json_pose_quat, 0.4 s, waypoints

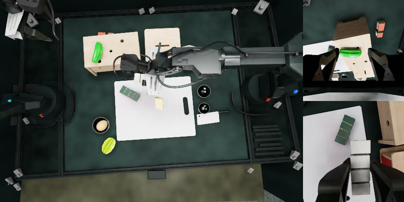R 43 32 161, 5 42 -91, 99 -13 0, 30. L 199 327 245, -7 -38 -92, 98 -21 1, 55. Camera -120 19 734, 14 -1 -99, -6 -100 0
{"right": {"position": [0.043, 0.032, 0.161], "rotation": [0.143, -0.735, -0.643, -0.162], "gripper": 0.030}, "left": {"position": [0.199, 0.327, 0.245], "rotation": [0.127, 0.762, 0.617, -0.151], "gripper": 0.055}}

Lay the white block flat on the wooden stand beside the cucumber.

{"right": {"position": [0.143, 0.092, 0.169], "rotation": [0.132, -0.788, -0.574, -0.178], "gripper": 0.025}}
